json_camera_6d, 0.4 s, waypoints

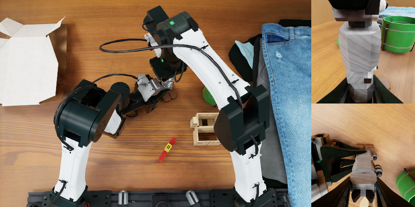R 38 -89 812, -3 31 95, 88 -44 17, 32. L 31 -55 892, 85 -39 34, 49 83 -27, 27. Camera 866, 2 -32 -95
{"right": {"position": [0.038, -0.089, 0.812], "rotation": [-0.470, -0.844, 0.258, 0.882, -0.439, 0.170], "gripper": 0.032}, "left": {"position": [0.031, -0.055, 0.892], "rotation": [0.183, -0.395, -0.900, 0.488, 0.832, -0.265], "gripper": 0.027}}

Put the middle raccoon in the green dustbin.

{"right": {"position": [0.035, -0.101, 0.794], "rotation": [-0.468, -0.855, 0.224, 0.882, -0.437, 0.176], "gripper": 0.026}, "left": {"position": [0.027, -0.053, 0.901], "rotation": [0.195, -0.417, -0.888, 0.511, 0.816, -0.271], "gripper": 0.021}}
